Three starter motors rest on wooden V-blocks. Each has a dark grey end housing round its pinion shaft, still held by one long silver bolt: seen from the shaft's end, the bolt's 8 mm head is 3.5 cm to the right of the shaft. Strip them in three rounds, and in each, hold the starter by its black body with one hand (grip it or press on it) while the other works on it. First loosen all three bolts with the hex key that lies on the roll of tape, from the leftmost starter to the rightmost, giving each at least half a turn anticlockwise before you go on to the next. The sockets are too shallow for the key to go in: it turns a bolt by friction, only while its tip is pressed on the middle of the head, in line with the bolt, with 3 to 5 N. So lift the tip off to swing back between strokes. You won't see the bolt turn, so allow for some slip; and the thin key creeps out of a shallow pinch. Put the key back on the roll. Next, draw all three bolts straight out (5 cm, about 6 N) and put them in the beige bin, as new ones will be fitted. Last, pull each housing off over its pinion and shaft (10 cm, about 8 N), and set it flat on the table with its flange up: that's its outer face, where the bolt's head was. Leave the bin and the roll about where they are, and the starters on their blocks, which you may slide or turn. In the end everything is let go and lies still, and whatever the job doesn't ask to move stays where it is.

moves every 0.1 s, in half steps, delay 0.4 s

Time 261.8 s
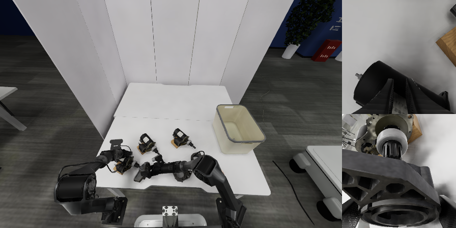C546 R461718329411544507538567563082 L419708355496587550600500508013

R508462497505500512490 L503514484492500499500
R504462498503500512490 L503514484492500499500
R494464502503498512490 L503514484492500499500
R486468505503498512490 L503514486492500499500
R484466505503498512490 L503514484492500499500
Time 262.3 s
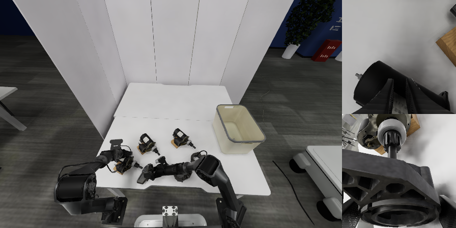C546 R466718327411544507538567564082 L419708355496587550600500508013

R484466503503498512490 L503514484492500499500
R486468503501498512490 L503514484492500499500
R488470501501498512490 L503514484492500499500
R486470501501498512490 L503514484492500499500
R488470501503498512490 L503514484492500499500
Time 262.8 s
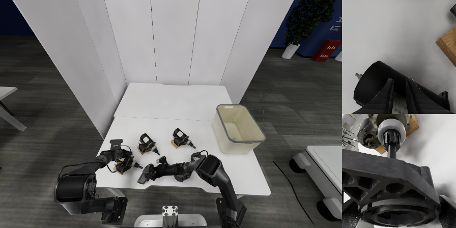C546 R466718327411544507538567564082 L419708355496587550600500508013

R490472501501498510490 L503514486492500499500
R492480501501498506490 L503514486492500499500
R496486502 L503514484492500499500
R498490502 L501514484492500499500
R500492502 L501514484492500499500
R500494500 L503514484492500499500
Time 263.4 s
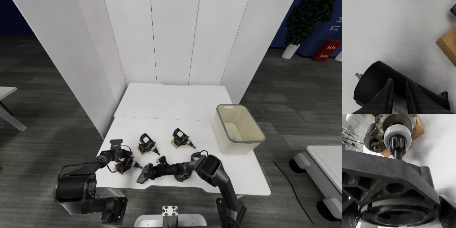C546 R465715327409541506535568564082 L419708355496587550600500508013

R500496500 L503514484492500499500
L503514484492500499500
L503514484492500499500
L503514484492500499500
R506488499510498495490 L503484486492500499500
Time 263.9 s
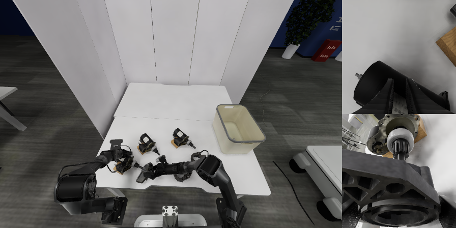C546 R465714327409540506534568565082 L419708355496587550600500508013

R512474499517496489490 L503454488492500499500
R523474506532492477490 L503424488494500499500
R529484510545490466490 L500394502
R530492520561488459490 L498384518512500501500
R529494530571488456490 L496392520512500501500
R521490532577484455490 L495424516512500501500
R513482535579482455490 L495448516512500503500
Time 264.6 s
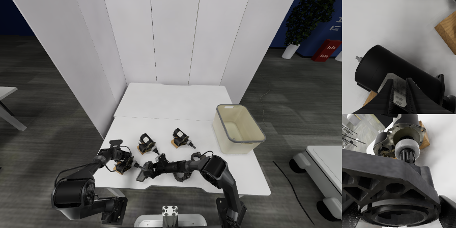C546 R466707329411544509535556575082 L420703349497592540600499508013

R507474534577480455490 L498462518512500503500
R507472532575478456490 L498464520514500503500
R504476524570474454490 L496464522514498501500
R503482516566472450490 L498464522514500501500
R502488504558468449490 L498470518512500501500
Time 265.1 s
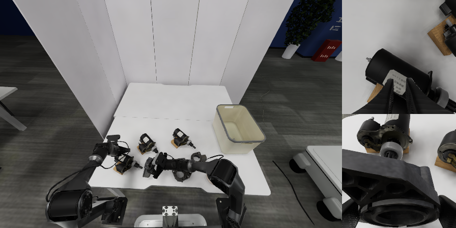C546 R470703335424559526532500595082 L420694349497592540600499508013

R502490496554464447490 L499482512508500501500
R501496494548466450490 L501490506
R503502492532470457490 L498496504
R505506486528468453490 L500496504
R508514479529458445490 L500498504
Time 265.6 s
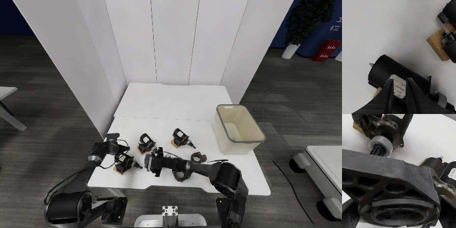C546 R470698338435566538504453588082 L419690351497590544600500509013

R510520473533450439490
R516528473532446433490
R520538474528448431490
R526548478528448429490
R531552481526448428490
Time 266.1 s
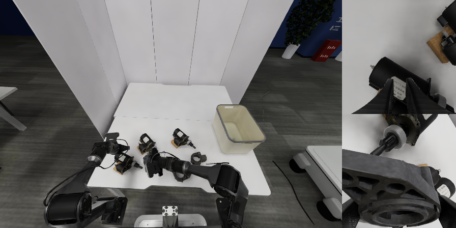C546 R470696337446574540463437568082 L419689352496589545600500509013

R533556485528446425490
R533556491530446425490
R534554493530446427490
R532554495530446427490
R528550494526450434490
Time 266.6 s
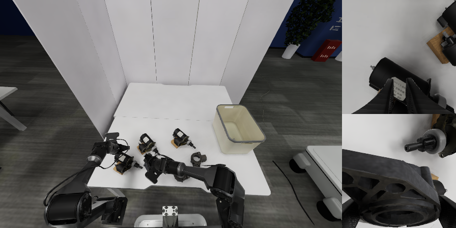C546 R472701333464585539420451534082 L419689352496589545600500509013

R526546494525454440490
R522544494520464450490
R520546496517472458490
R520546498511482469490
R522548498508490475490
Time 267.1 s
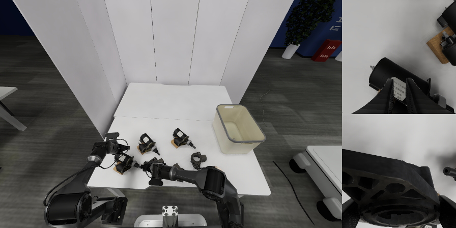C546 R475708332482587546402482495082 L419689352496589545600500509013

R522550500504494480490
R522552498502498482490
R522554496503498484490
R522554498503500486490
R524544498503500486490
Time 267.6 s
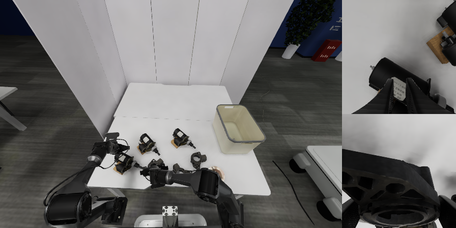C546 R475714332486586550402495481082 L419689352496589545600500509013

R522532498503500486490
R524522498503500486490
R524518498503500486490
R524518498503500484490
R524518498503500484490
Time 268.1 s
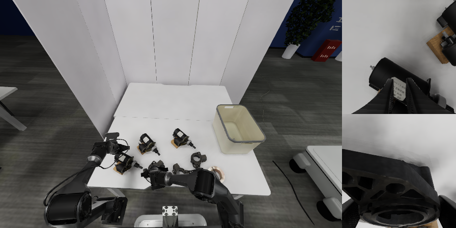C546 R475720332486586549402495481082 L419689352496589545600500509013

R520516498503500488490
R516510501503500490490
R512508501501500492490
R510508499
R508506499
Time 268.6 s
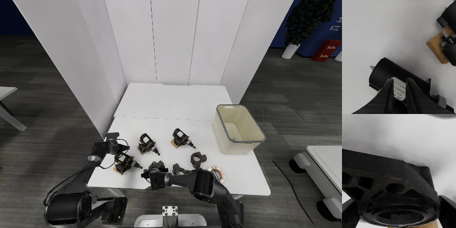C546 R475721332488586550402498480082 L419689352496589545600500509013

R508506499
R506506499
R506506499
R506506499
R504506500
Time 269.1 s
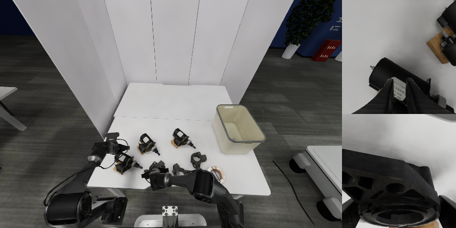C546 R476721332490586551402500479082 L419689352496589545600500509013

R504504500
R504504500
R504504500
R502504500
R502504500
R502504498
R502504498
R502504498
R502504500
R502504500498502500518
R502502500498502500518
R500502498500502500516
R492494499
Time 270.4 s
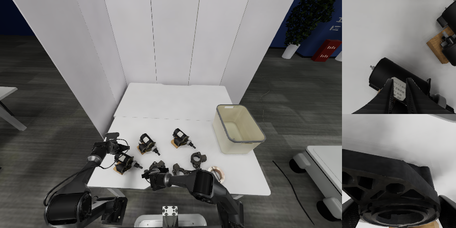C546 R476721332490586551402501479082 L419689352496589545600500509013

R488488501501500508500
R488488503501500508500
R488490503501498506500
R490490501
R492490501
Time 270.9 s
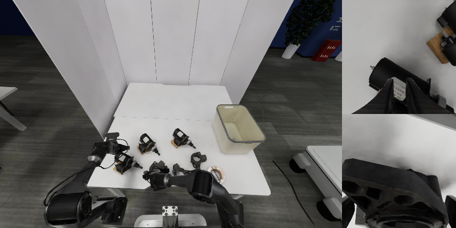C546 R478723331494586550402504480099 L419689352496589545600500509013

R494464501
R498442502500500504500
R516426499495514508500
R536422497489526511500
R568438494482548520500
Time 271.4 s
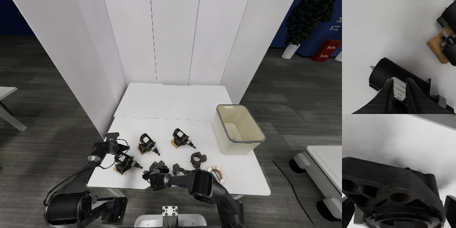C546 R477722331492586550402502480099 L419689352496589545600500509013

R594456492474564524500
R609472489470576529500
R609476487470580531500
R607476485473582532500
R603474483473582532500
